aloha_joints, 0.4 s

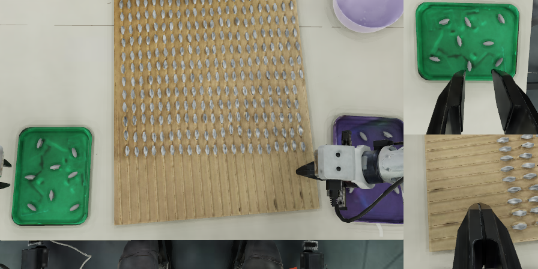R joints -24 -66 20 3 23 2 75, 238 -165 49, 1 71 -70, 100 -2 -1, 0. L joints -31 96 -35 20 -33 -18 -85, 218 305 102, -1 -44 -90, -100 -2 2, 24. Camera 146 12 721, 22 -1 -98, 2 -100 1
[-0.540, 1.679, -0.613, 0.356, -0.572, -0.314, -1.486, 0.30, -0.412, -1.147, 0.356, 0.050, 0.408, 0.039, 1.305, 0.00]

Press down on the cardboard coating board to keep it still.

[-0.330, 1.567, -0.648, 0.410, -0.714, -0.499, -1.342, 0.30, -0.425, -1.066, 0.390, 0.280, 0.340, -0.152, 1.346, 0.00]
